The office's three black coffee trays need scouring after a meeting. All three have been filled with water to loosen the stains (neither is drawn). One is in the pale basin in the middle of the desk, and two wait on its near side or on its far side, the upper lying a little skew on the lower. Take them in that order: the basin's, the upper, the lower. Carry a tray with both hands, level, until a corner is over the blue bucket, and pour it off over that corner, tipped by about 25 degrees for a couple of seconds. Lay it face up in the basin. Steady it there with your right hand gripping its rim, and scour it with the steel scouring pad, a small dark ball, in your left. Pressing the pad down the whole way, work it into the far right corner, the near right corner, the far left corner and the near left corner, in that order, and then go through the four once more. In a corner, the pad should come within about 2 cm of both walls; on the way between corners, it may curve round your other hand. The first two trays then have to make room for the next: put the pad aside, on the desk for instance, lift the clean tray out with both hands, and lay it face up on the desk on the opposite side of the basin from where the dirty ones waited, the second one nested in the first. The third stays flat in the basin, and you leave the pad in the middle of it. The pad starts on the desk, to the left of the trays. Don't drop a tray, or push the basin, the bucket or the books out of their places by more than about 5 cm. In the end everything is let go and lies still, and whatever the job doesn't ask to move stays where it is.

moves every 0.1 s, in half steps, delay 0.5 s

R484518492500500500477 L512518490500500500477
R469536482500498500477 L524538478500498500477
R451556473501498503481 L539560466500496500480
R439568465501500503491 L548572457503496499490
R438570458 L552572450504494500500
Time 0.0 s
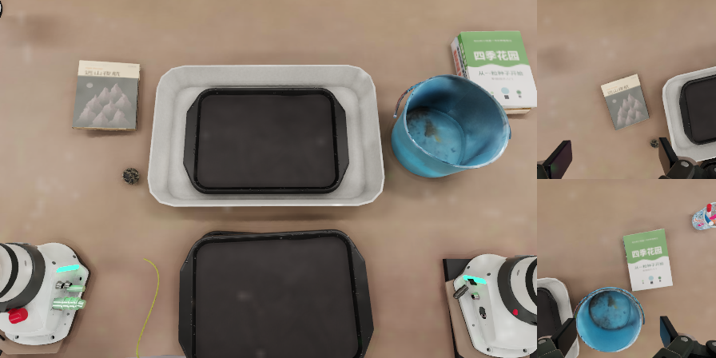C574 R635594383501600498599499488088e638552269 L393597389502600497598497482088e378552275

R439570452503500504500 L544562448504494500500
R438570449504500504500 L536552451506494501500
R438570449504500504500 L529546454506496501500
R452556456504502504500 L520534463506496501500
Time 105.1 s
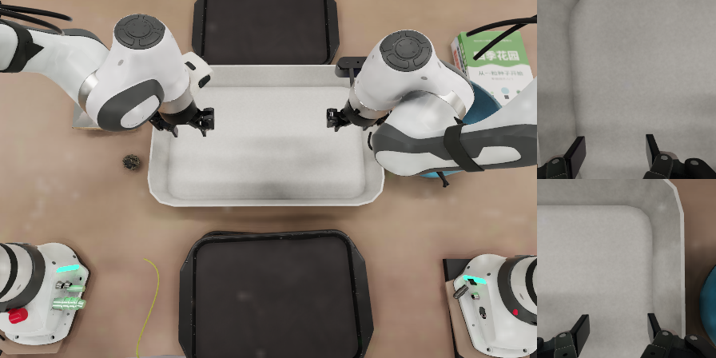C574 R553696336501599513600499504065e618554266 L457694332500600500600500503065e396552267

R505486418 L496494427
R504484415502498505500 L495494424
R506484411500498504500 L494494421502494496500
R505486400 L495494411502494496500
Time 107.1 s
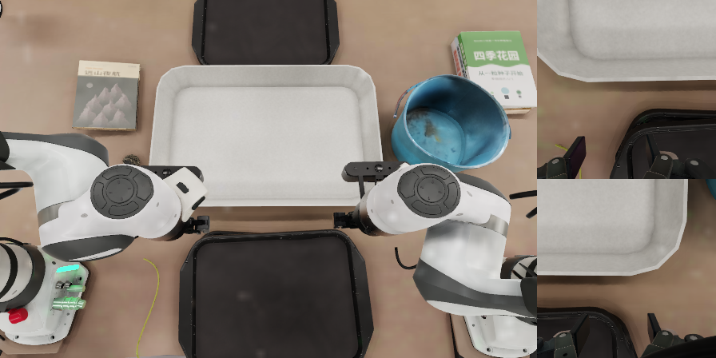C574 R554695277501600504600499505065e635548243 L458693273499600501600501503065e378547247

R512490430 L501494422499494497500
R513490433501500503500 L500496424499494497500
R512492439 L498496432496494498500
R511492443 L499496435496494498500
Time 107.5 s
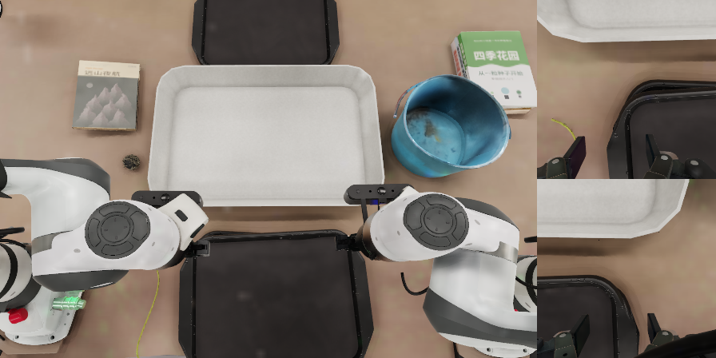C574 R555695265500600502600500506065e639548241 L459693261500600501600500503065e376547244

R510492449501500503500 L498496441496494498500
R510494462 L499496453498494499500
R511494470 L502496461498494499500
R510496476 L502496465496494498500
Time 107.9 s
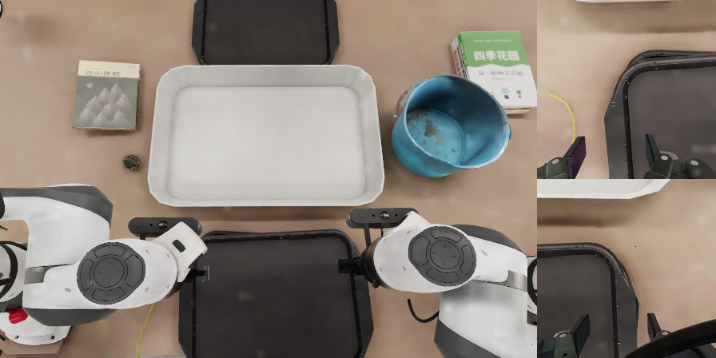C574 R555694254500600500600500506065e642549239 L459693250500600501600500503065e374547242

R509496478 L503496466496494498500
R510496480 L505496467496494498500
R510496480501500503500 L505496467496494498500
R509496482 L507496468496494498500
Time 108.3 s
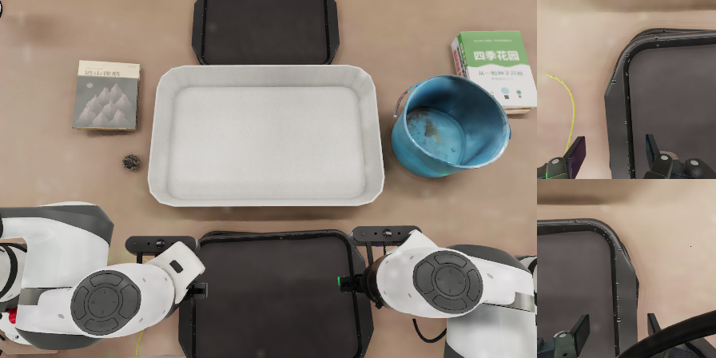C574 R555694245500600499600500505065e644549238 L459693242501600501600499503065e374547241

R508496484 L509496469496494498500
R507494490 L508496475496494498500
R507494495 L510496480496494498500
R506494496 L509496482496496498500
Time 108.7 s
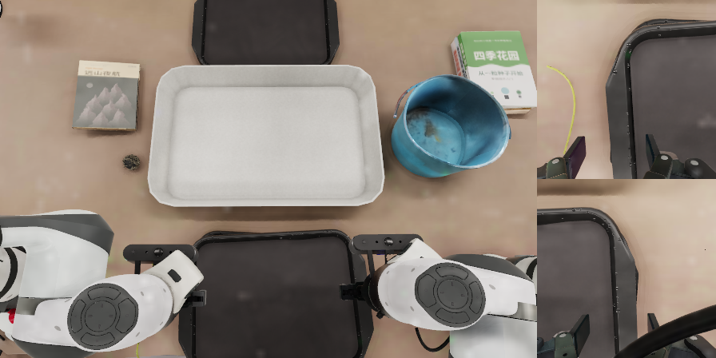C574 R556694242500600498600500505065e644549237 L459693239500600502600500503065e373547240

R507494499 L510496485496496498500
R507494499 L510496485496496498500
R506494501 L510496485496494498500
R505496503 L509496487496496498500
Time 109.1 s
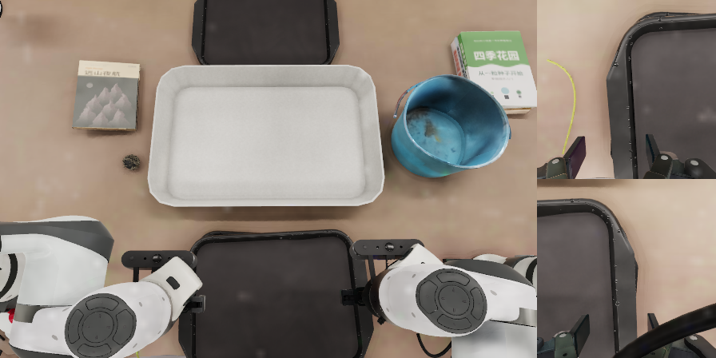C574 R556695240500600497600500505065e645549237 L458693237500600502600499503065e373548240

R503498504 L506498492
R500500504 L504500497
hold
hold
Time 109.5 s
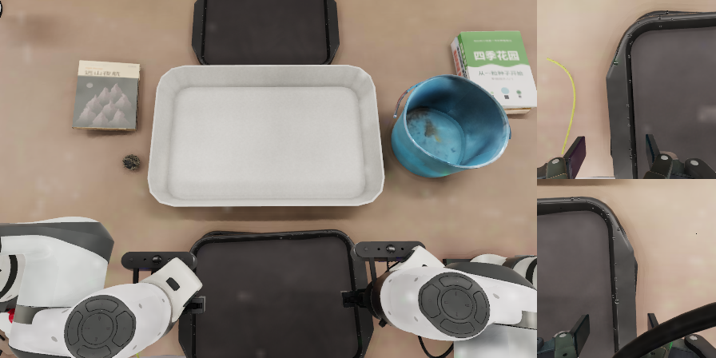C574 R556694239500600498600500505065e645549237 L459693236501600502600499504065e373548240

hold
hold
hold
hold
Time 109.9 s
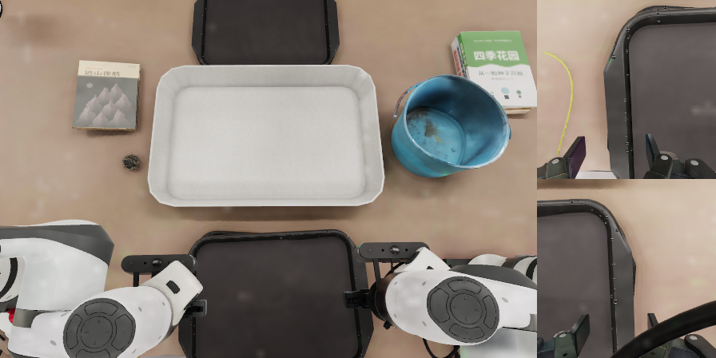C574 R557694239499600499600501505065e648549236 L459693234501600501600499505065e373548240

hold
hold
hold
hold
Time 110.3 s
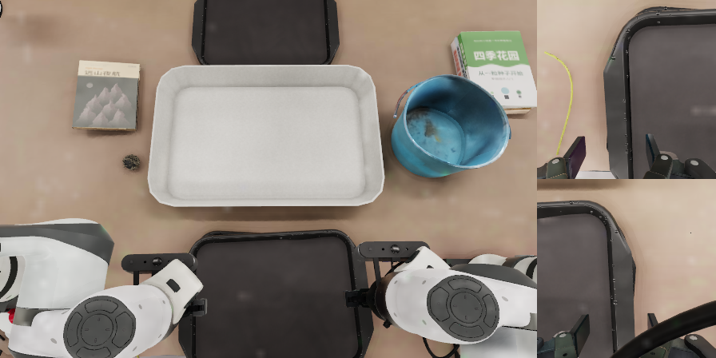C574 R557694239499600499600501505065e648549236 L460693235502600500600498506065e373548240

hold
R496522498 L500522500
R496542498 L501544498
R496560500 L500564500
R497568501 L496572500
R499566502500498500500 L495568502
R501552503 L494552504
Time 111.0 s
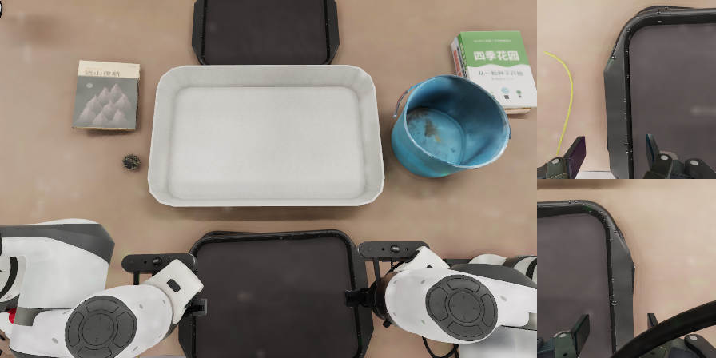C574 R557694239499600499600501505065e646549236 L460693235501600500600499506065e375548240

R499542502 L496540503
R497532501 L498530504
R495526502 L501524503
R495520502 L501520503
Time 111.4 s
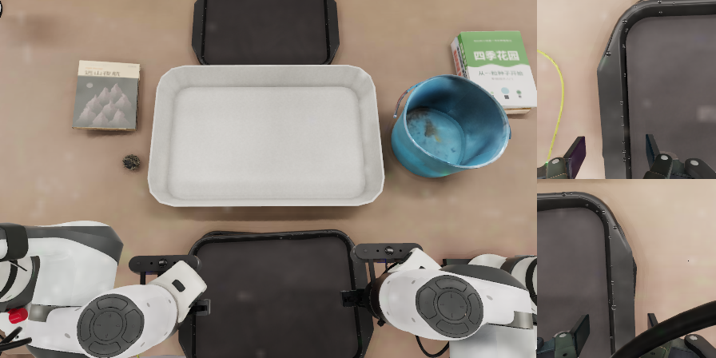C574 R557701239500600499600500505065e638549238 L460700234502600499600498505065e383548242

R493520501 L502518501
R493520501 L502518501
R493520501 L504518502
R494514499 L504512502
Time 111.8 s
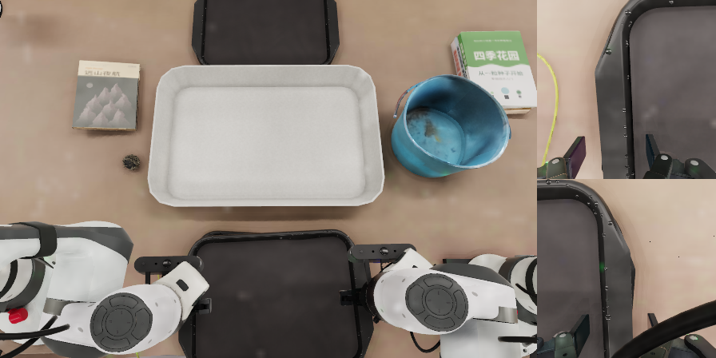C574 R558707239501600498600499506065e629549240 L460706234501600499600499505065e391549243

R494510499 L504508502
R494504499501500503495 L504504502500498500495
R494502499503500504495 L505502503500498500495
R494502499503500504494 L504500504502498501493
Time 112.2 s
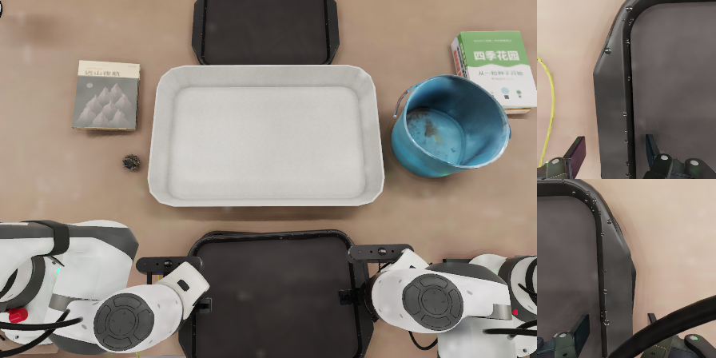C574 R558710239501600498600499506065e625549241 L459709234501600500600499505065e395550244

R496502500 L503500504
R497502501501502503495 L502500501502500501494
hold
R501502503499500502495 L498500499500500500494
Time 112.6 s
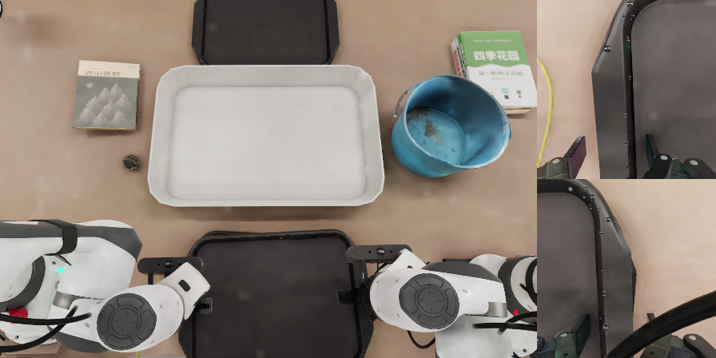C574 R558711239501600498600499506062e622550242 L459711234501600499600499505062e397550245

hold
R504502502500500500460 L499500502500500500460
R505500503500500500460 L499500502500500500460
R504500502500500500460 L497500501500500500460
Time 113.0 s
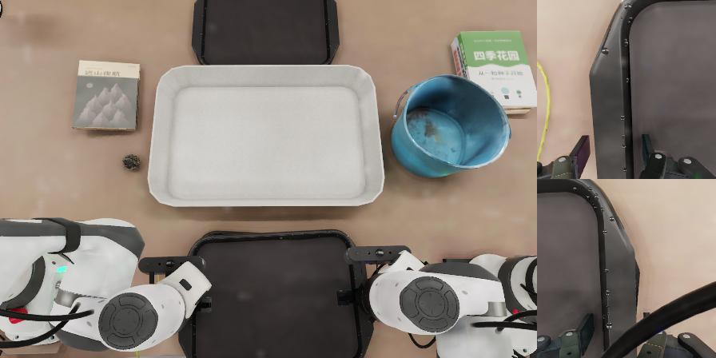C574 R557711239500600499600500506057e622550242 L460711234501600500600499506057e398550245

R501498503500500500462 L500500500500500500460
R501498503500500500462 L500500500500500500462
R501498503500500500462 L500500500500500500462
L500500500500500500462
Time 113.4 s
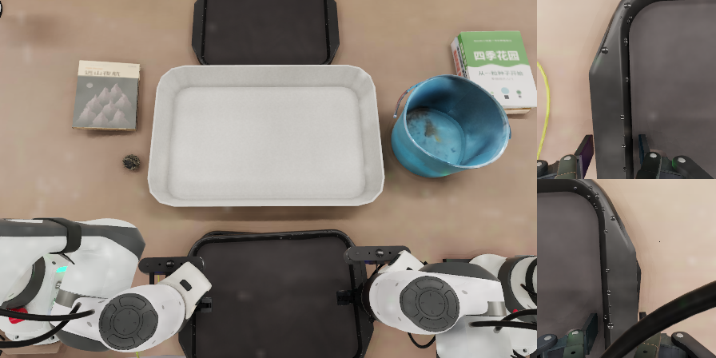C574 R557712239500600499600500506043e621550242 L460711234501600500600499506045e398550245

hold
hold
hold
hold
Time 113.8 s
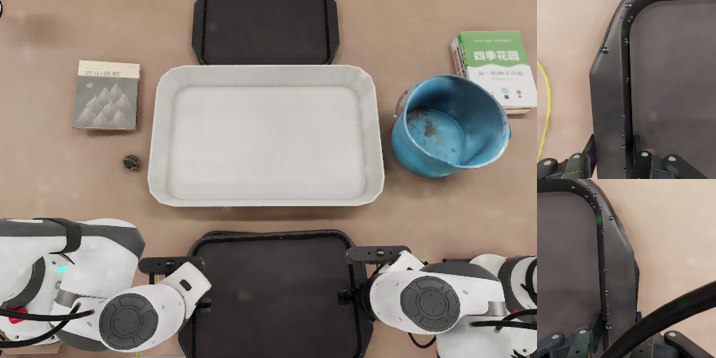C574 R557712239500600499600500506038e621550242 L460711234501600500600499506038e398550245

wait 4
R500494500 L500494500
R500490500 L500490500
R500482500 L500480500
R500472500 L500470500
R499458497 L500456500
R499444497 L499444502
R499430497 L499430502
R498420499 L499422502
R498408499 L499410502
R498400499 L500404500
R499392502 L501394503
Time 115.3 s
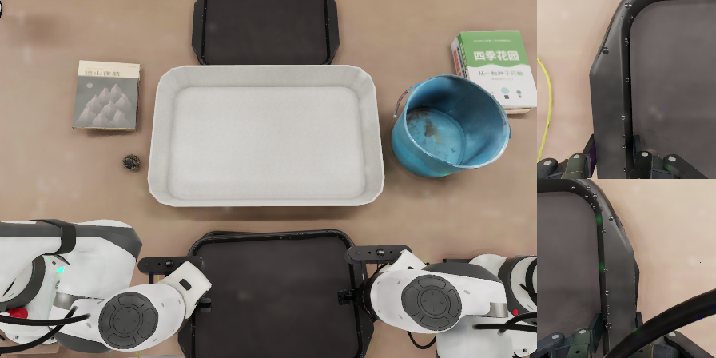C574 R557711239499600498600501506038e623550241 L460709234501600499600499506038e396550245

R500386504497498501490 L501388503
R503382517 L505384509499498497490
R506380528496494500490 L510382512496496498490
R510392543496492500490 L514394521496492498490
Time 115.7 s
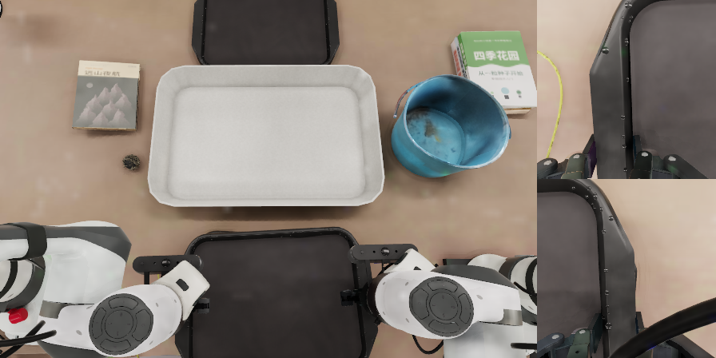C574 R557703240500600500600500506038e635549238 L460702235500600500600500506038e385548242

R513406560496490500490 L518408527495490497490
R512426557496490500490 L518430527495490497490
R514444567496488500490 L520450532496490498490
R516458575496488498490 L522464537496490500490
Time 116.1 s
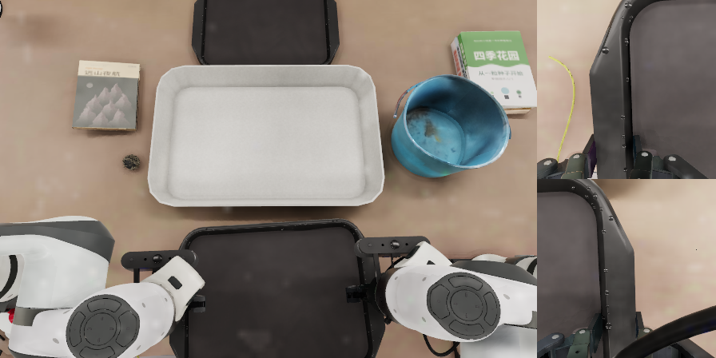C574 R557690243500600501600500507038e651550234 L460689237500600502600500507038e371548239

R515466579496486498490 L523470540497490501490
R516472584496486498490 L525476544496490503490
R519476588496486498490 L529482546496490503490
R520478590496484498490 L531488546498488504490
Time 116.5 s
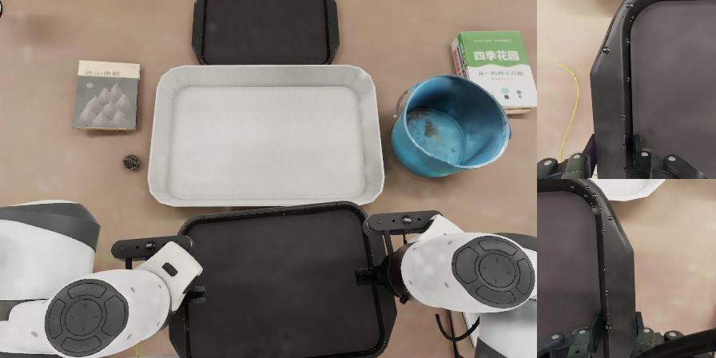C574 R559680251499600500599501511038e663553232 L462678241501600502599498512038e362549238

R515480563497488496490 L524490532498492504490
R515484565497488496490 L524494532497492505490
R514486572497486496490 L526496533497490505490
R516486586497484496490 L529496541497488505490
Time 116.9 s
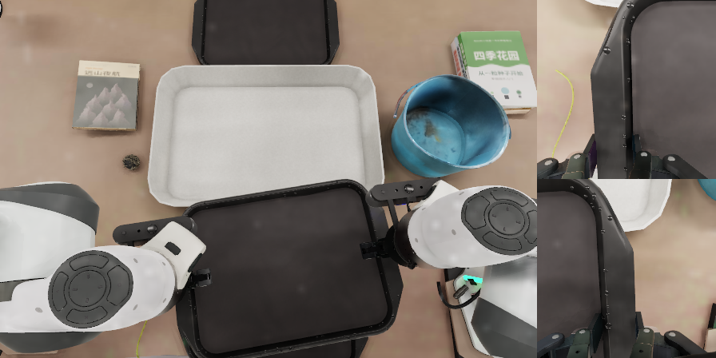C574 R561677264498600500598501517038e664554231 L465675247503600501598497519037e362549237

R512488571496486496490 L523498534497490505490
R512490575496486496490 L525500535497490505490
R512490580497486496490 L526502537498488504490
R512490593497484496490 L530502544498486504490
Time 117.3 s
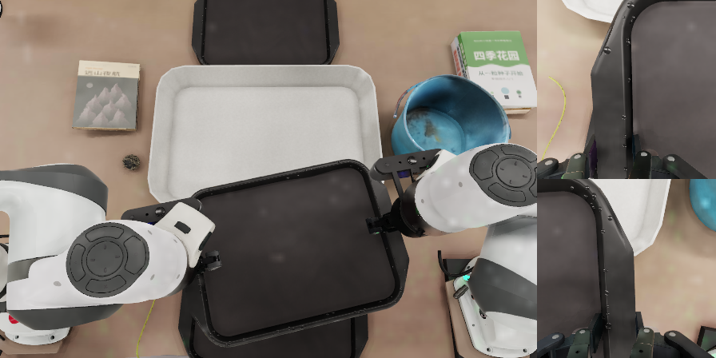C574 R564676275498600501597502522038e663554231 L469674253503600501597497524037e366548238

R509492576497486496490 L525502535498490504490
R512494580497486496490 L528504538498488504490
R512494584499484497490 L530504539498488504490
R515492597499482497490 L535504546498486504490
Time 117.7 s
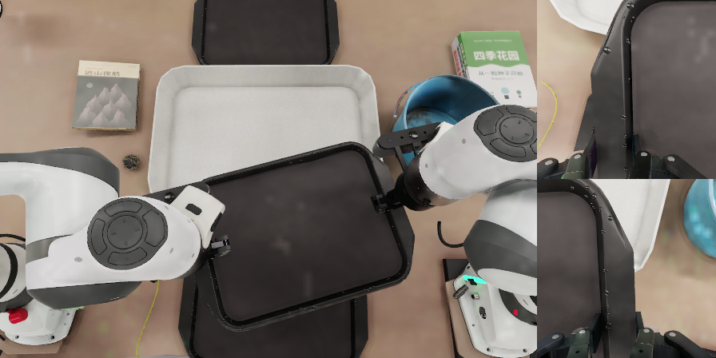C574 R567676286498600500596502528038e660552232 L473674259503600501596497529037e371548240

R510492579499486497490 L529504537498488504490
R513494582499484497490 L531504540498488504490
R513494587499484497490 L533504541498486504490
R514492598499482497490 L540504546498484504490
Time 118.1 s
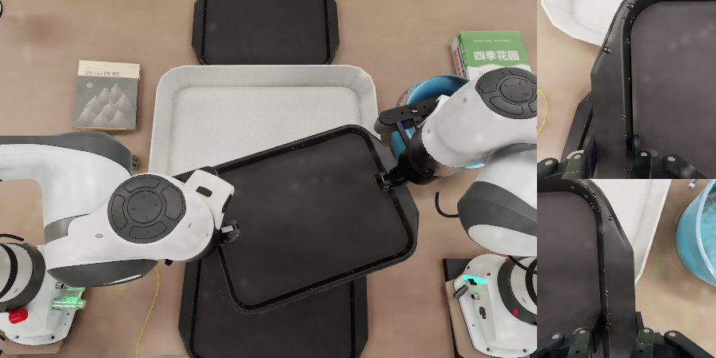C574 R569676297498600499594502533038e656551235 L477674265503600501594497534037e376547242

R509492580499486497490 L532502538498488504490
R512494584499484497490 L533504541498488504490
R512492589499484497490 L536502545498486504490
R513492600499482497490 L540502549498484504490
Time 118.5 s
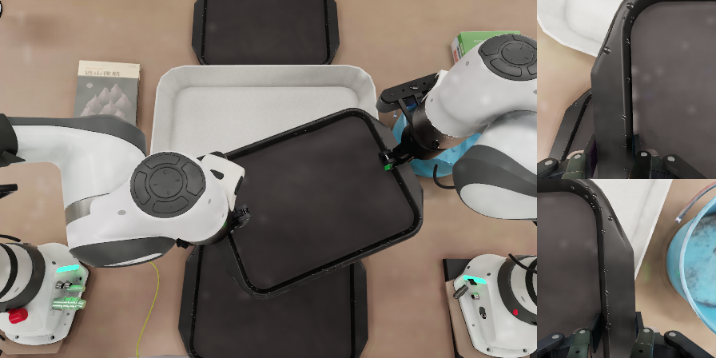C574 R572676308499600499592502539038e651550240 L482674271503600501592497539037e381547245

R508492582499484497490 L533500541497488505490
R509492585499484497490 L534500544497488505490
R510492588499484497490 L539500544497486505490
R511492595499484497490 L541498547499484506490
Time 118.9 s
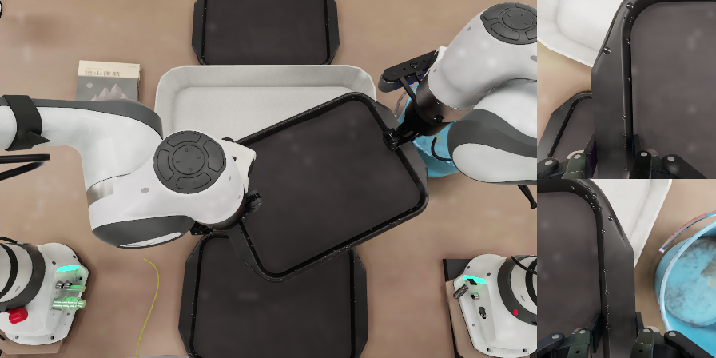C574 R575676319499600499590502544038e646549245 L487674277503600501589497545037e387548249

R513492600498482499490 L546498552499484506490
R513494605498482499490 L547496554496484507490
R511494595496484498490 L542496550496484507490
R512492597498484499490 L544492551496484507490
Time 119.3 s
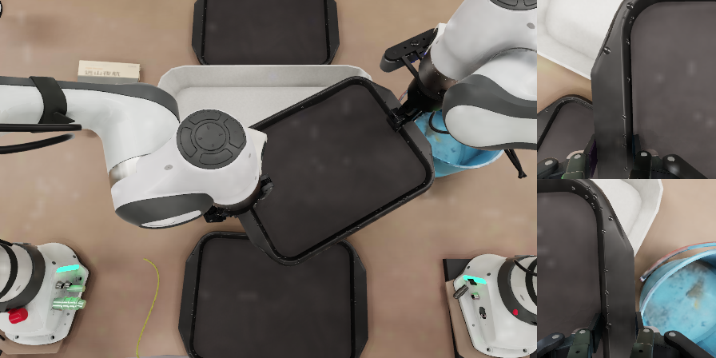C574 R577676330499600499587501549038e642548250 L492674283504600501587496550037e392549252

R512492597497482501490 L547488550497484510490
R509490580496486500490 L538486541497486510490
R507486566496488509490 L535460533498488517490
R503482553496488516490 L528436525498490526490
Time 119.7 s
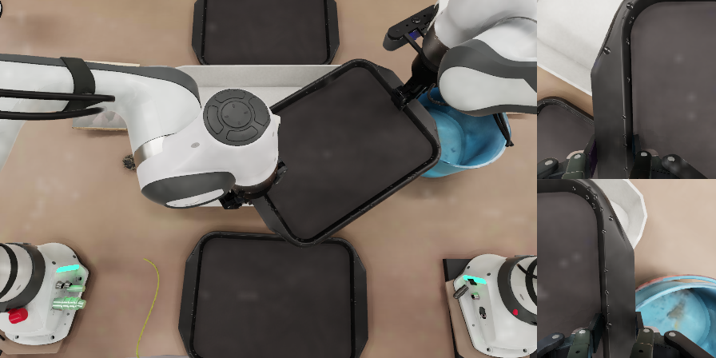C574 R581676345499600500583500556038e636549257 L499675291504600502583496556037e398551257

R500480536496492516490 L519438516497494523490
R499476529499492520490 L519426512498494526490
R500476522499494524490 L519420507498494530490
R496480516499494520490 L514436503498496526490
